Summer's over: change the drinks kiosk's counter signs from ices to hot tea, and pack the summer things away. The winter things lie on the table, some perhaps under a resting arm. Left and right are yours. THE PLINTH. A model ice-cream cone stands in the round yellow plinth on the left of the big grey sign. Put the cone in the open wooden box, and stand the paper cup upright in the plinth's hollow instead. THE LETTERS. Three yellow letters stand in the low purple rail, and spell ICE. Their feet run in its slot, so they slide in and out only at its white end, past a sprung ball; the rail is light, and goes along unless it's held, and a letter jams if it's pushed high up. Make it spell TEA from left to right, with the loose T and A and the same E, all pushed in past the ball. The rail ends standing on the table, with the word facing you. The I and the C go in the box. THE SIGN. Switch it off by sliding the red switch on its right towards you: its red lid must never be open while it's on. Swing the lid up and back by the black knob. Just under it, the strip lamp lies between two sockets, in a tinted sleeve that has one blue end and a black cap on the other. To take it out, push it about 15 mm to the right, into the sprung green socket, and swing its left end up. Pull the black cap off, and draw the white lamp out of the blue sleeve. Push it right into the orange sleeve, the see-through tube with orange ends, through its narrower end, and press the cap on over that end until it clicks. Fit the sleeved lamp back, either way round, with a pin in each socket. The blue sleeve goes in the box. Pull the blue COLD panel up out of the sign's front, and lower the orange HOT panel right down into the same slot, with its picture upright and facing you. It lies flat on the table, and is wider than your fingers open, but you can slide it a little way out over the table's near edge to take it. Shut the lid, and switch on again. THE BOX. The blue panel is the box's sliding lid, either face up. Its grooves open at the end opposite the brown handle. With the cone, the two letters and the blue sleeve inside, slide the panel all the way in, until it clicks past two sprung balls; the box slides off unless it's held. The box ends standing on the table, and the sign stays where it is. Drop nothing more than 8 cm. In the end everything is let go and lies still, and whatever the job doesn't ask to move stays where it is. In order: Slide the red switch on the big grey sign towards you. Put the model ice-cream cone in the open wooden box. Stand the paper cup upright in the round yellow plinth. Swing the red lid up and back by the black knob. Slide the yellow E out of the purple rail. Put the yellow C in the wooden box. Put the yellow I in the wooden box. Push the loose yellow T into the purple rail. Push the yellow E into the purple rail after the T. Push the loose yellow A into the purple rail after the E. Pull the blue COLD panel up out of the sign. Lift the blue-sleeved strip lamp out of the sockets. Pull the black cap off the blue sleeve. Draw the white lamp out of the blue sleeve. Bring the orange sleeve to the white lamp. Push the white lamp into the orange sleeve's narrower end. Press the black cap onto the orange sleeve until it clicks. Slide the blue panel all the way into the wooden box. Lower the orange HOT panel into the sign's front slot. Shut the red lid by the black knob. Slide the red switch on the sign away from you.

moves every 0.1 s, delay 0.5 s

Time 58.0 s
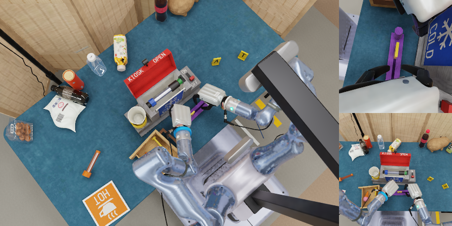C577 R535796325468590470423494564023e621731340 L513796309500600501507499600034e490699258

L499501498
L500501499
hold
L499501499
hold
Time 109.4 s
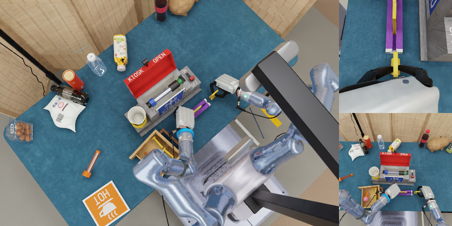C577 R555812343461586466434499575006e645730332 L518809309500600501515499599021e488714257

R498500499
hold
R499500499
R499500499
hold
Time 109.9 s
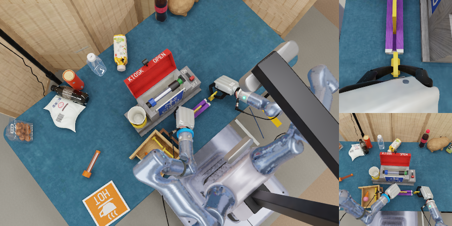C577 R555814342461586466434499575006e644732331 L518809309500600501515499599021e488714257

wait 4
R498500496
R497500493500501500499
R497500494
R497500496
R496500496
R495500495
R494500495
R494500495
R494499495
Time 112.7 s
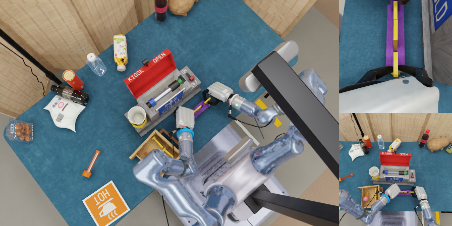C577 R547814334461586467435499576006e637740330 L518809309500600501515499599021e488714257

R494499495
R493498495
R494498496
R495499496
R496498496
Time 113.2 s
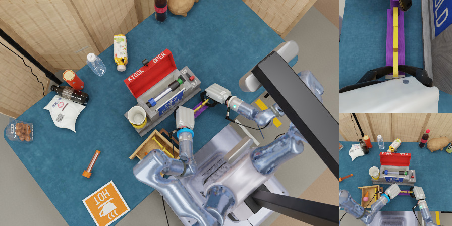C577 R544814332461586467435499576006e635742330 L518809309500600501515499599021e488714257

R500500500500500500499
hold
hold
hold
R500500500500500500527 L501500499499500500523
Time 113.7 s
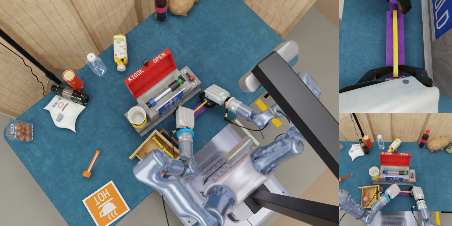C577 R543814331461586468436499576006e633743330 L518809309500600501515499599021e488714257

R500500500500500500527 L501500499499500500523
R500500500500500500514 L501500499500500500516
R500500500500500500505 L497497504502500501506
L497496504
L496496504
L496496505
R504482503 L497477505502498500500
R507463506 L497458505502498499500
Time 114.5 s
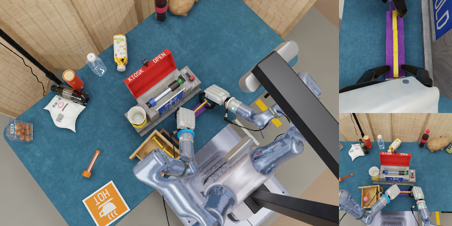C577 R543814331461586468435499576021e633743330 L519811308501600498515501599033e488714257

R505466507504495501511 L498451510505493494500
R502478503506489502511 L498457511506488490500
R501491499504491501507 L498473508505492493500
R500495497505491500515 L492474512505491495496
R498496494506488500514 L489468516504488493500
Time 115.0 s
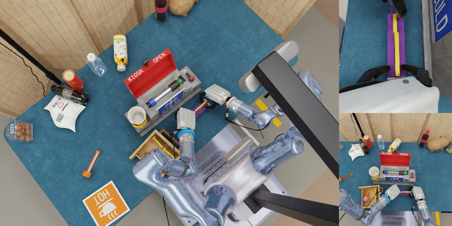C577 R544810331461586467435500576022e634741331 L520806307502600498515502599034e488711257

R498496496505489500509 L489468518505490494500
R497497496505488500515 L487471519505490494500
R497498494506486500514 L484471520504488493500
R497499494506488500508 L482473519505488495500
R496500493506488500515 L480475519505487494494
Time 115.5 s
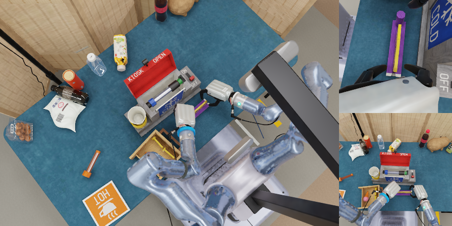C577 R544801331464588469424492565037e638731335 L520791310515599504499496600034e484701254

R495499491506485500514 L475476521505485493494
R496500493505488500509 L477479518504489496500
R495501493506487499515 L478485514504488495500
R493501489506484499514 L474486515504484493500
R491500487508482499519 L471490514505481492500
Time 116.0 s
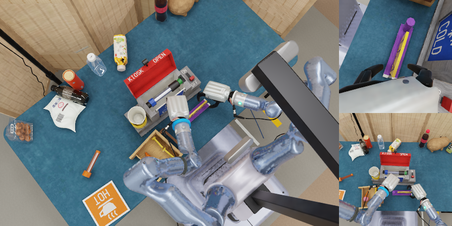C577 R542799328469590470413486547053e638725337 L514779317526596513480493598033e483693250

R491502487508481499515 L475494511505482492500
R490502487507481500518 L486502504503483491500
R489502488508481499513 L494505500502483490500
R488501487508481499510 L498503499501490494500
R487500487508481500506 L496498501502496500500
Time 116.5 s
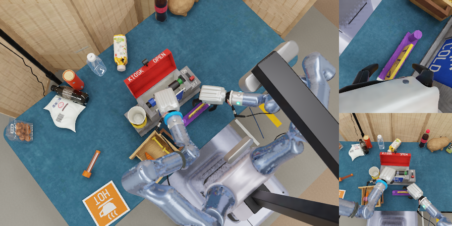C577 R538799323477593472404482522073e634721340 L504772325534591525456492590030e482691248

R487501487508481500500 L495495503502498501500
R486501486508481499500 L496496503
R484500485509480499500 L496495503
R483499484508480500500 L495494503
R484499485507482500500 L495495503
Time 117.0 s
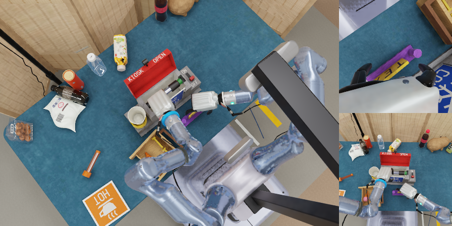C577 R532799316485596476402482487095e623716344 L501775325540585535436498577029e482695250

R486498487507485500500 L495495503
R488498489506488501500 L495495502
R491499490504491501500 L495495502
R493499492503492500500 L495495502
R494499494502494500500 L495495503
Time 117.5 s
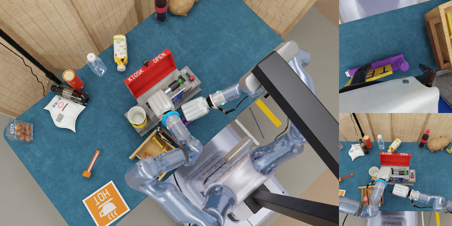C577 R525799309493599485412487454095e607710346 L501775325540584536436498576029e482695251

R494499495502495500500 L495495503
R496499494502495499500 L496496502
R495498494502494500500 L496496502
R495499495502495500500 L496496502
R497500497502497500500 L497496502
